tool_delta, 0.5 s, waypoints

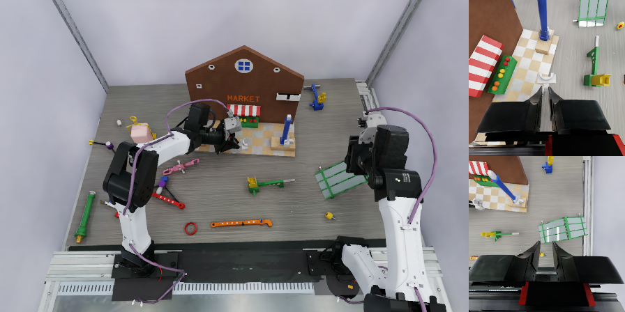R 322 731 409, 0 65 76, 100 -1 1, 26. L -9 879 554, 87 46 19, 20 2 -98, 10. Camera 966, -2 87 50, 100 2 0

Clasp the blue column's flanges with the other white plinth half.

R500500500500500500500 L528476578476501510490
